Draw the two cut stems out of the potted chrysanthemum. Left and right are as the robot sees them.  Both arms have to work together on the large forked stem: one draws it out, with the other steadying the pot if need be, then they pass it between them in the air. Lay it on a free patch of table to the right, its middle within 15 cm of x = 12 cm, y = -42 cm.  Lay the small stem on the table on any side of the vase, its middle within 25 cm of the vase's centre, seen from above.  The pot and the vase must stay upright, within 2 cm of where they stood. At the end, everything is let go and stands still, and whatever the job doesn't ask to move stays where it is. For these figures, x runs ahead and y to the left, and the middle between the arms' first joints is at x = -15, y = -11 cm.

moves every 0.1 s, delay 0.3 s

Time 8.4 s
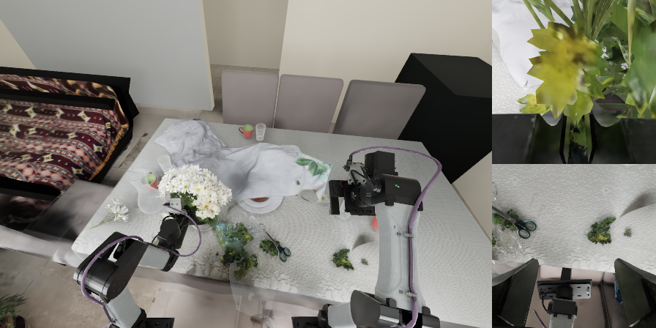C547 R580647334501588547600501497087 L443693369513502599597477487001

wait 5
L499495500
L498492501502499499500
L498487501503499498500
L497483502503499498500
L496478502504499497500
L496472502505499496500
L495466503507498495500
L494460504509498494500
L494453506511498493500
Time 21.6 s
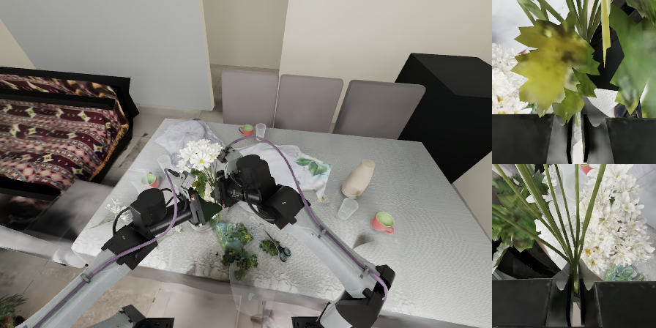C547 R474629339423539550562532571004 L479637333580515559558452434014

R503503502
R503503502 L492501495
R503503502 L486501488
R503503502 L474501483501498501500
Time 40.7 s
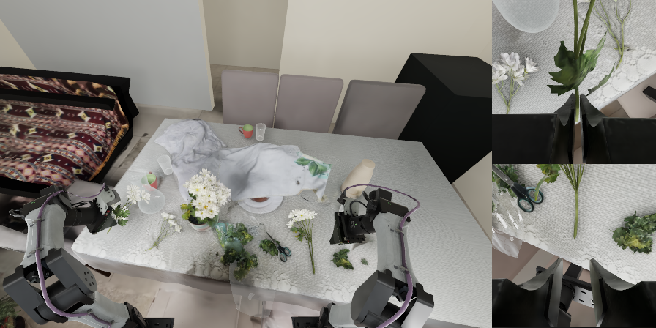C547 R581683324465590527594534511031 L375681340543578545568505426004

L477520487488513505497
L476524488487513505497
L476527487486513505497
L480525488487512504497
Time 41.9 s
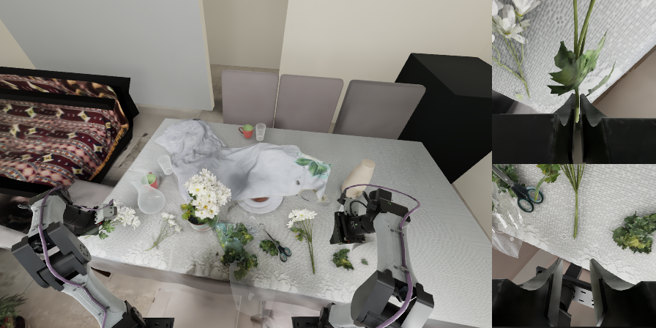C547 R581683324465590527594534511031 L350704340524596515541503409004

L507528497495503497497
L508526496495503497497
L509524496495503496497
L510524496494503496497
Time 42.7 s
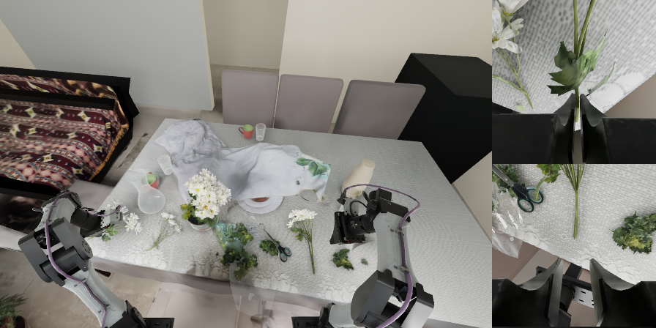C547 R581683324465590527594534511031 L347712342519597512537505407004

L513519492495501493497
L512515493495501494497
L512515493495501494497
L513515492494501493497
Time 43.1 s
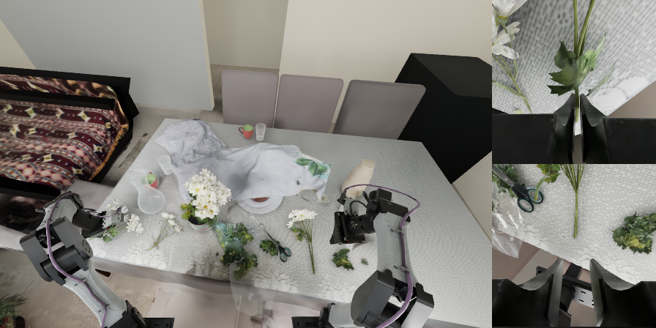C547 R581683324465590527594534511031 L347715342518598512536505407004

L513515492494501493497
L513513492495501494497
L511507493496501495497
L509501495497501496497
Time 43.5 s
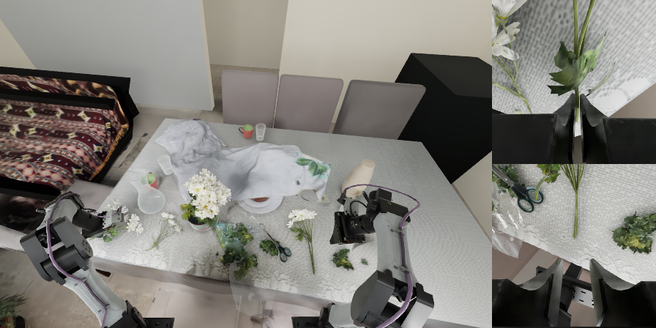C547 R581683324465590527594534511031 L347716342519597512536504407004

L506499497499500497497
L504499499
L502499501
hold
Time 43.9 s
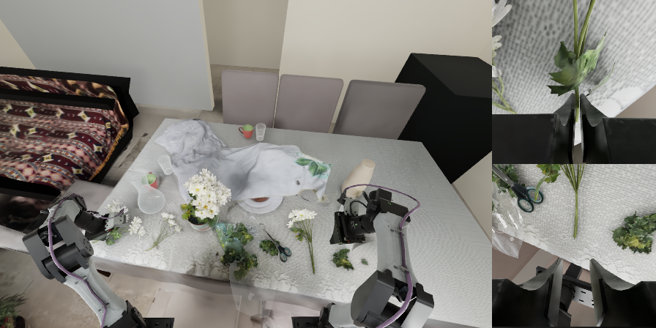C547 R581683324465590527594534511031 L349719341522597507536499407004

L500499502
hold
hold
hold
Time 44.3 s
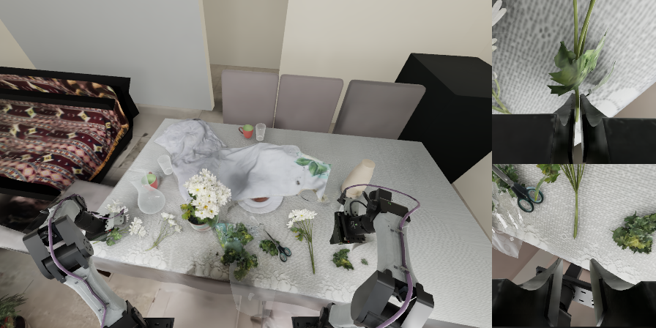C547 R581683324465590527594534511031 L350719340524597507536498407004

hold
hold
hold
hold
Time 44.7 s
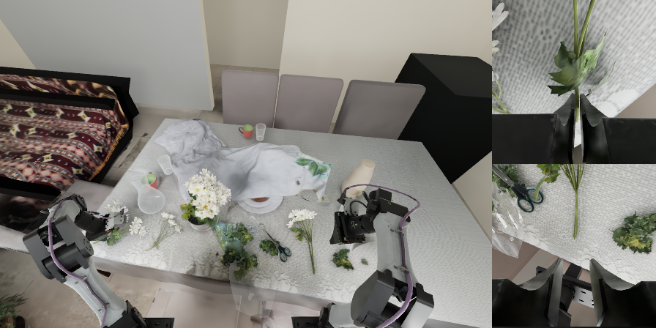C547 R581683324465590527594534511031 L350719340524597507536498407004

hold
L499499500500500501528
L499499501500500501528
L499499500500500501520
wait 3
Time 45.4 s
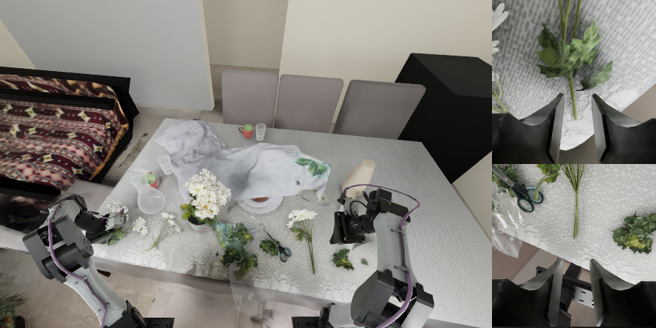C547 R581683324465590527594534511031 L350719340524597507536498407031

L496490499
L494480498
L494466496500500500500
L496456493500499499500
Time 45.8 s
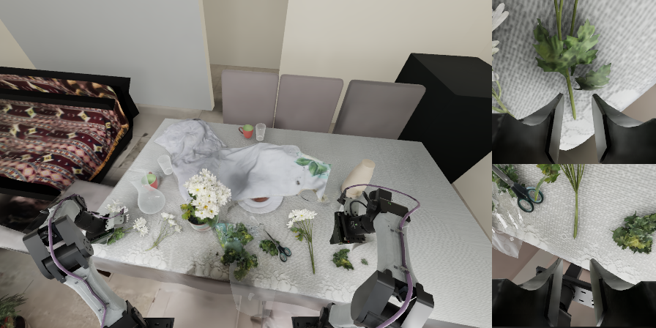C547 R581683324465590527594534511031 L350719340524597507536498407031

L502449485500497497500
L507445479501495496500
L515441476502493494500
L519437477504492494500
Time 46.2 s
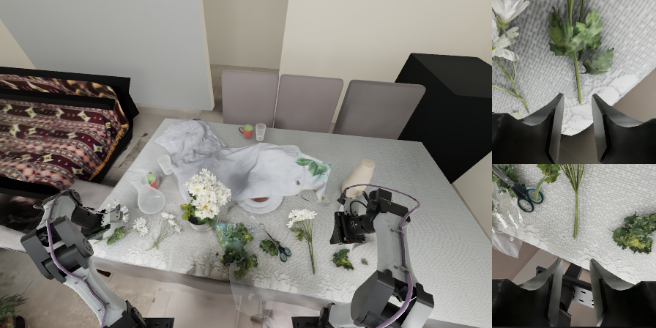C547 R581683324465590527594534511031 L348710341524597508536499407031

L520443480504492495500
L521452481504491495500
L518465485503492495500
L514473488502493496500
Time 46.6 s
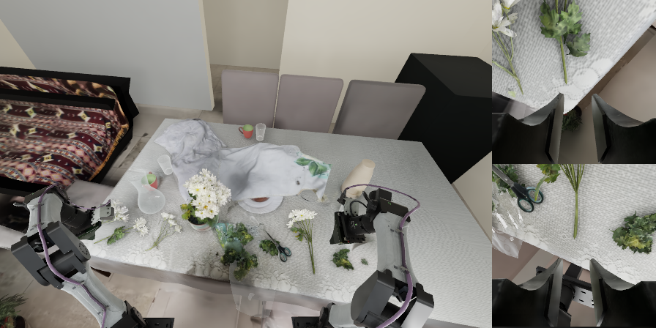C547 R581683324465590527594534511031 L350697336528596510540498409031

L509480492502495497500
L506483495502496499500
L503484497503497500500
L502484497503497501500
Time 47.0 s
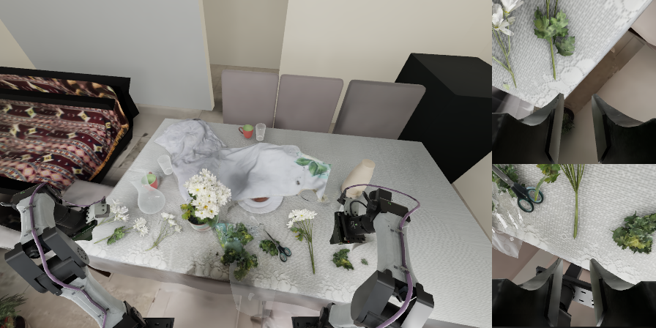C547 R581683324465590527594534511031 L354690332532594512545496411031

L502484497503497501500
L502484498503497501500
L502486498503497501500
L501490499
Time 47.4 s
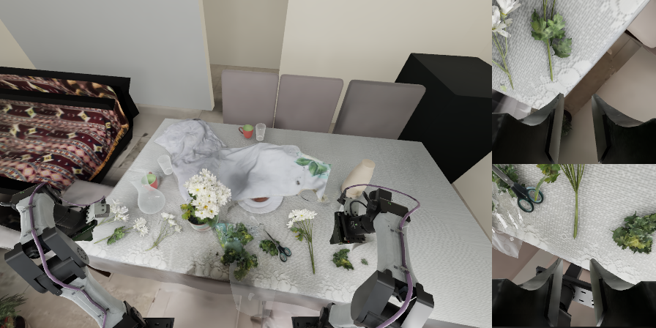C547 R581683324465590527594534511031 L355690332533594512545495411031

L501496499
hold
L499503500
L499502500
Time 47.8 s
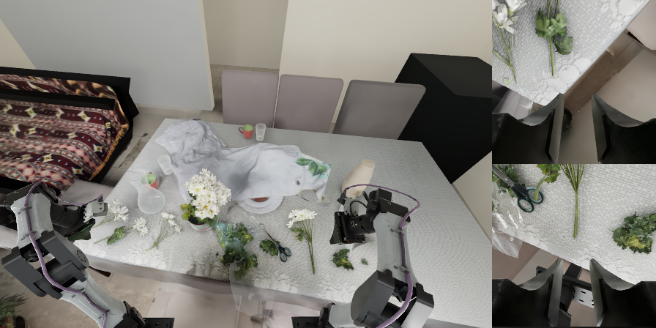C547 R581683324465590527594534511031 L355685331531594515547499412031

L500502500
L499502501
L500502501
L500502501
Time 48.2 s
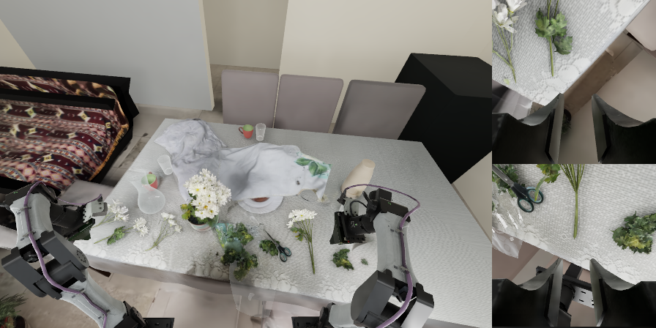C547 R581683324465590527594534511031 L355685331531594516548499412031

L500502501
L500502501
L500502501
L500502501
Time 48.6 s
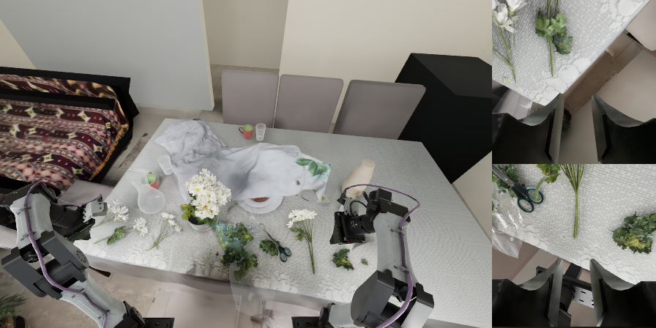C547 R581683324465590527594534511031 L355685331531594516548499412031

L500502501
L500502501
L500502500
L500502500
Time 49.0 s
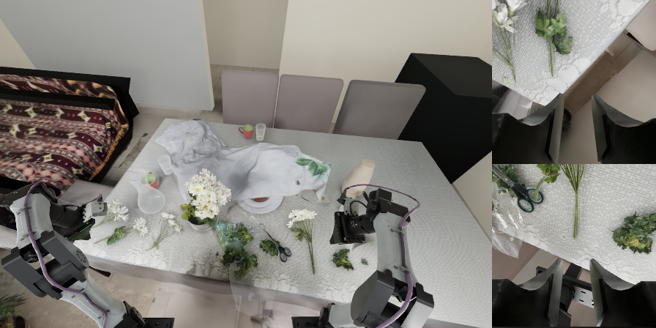C547 R581683324465590527594534511031 L355685331531594516548499412031

L500502500
L500502501
L500502500
L499502500
L499502500
done
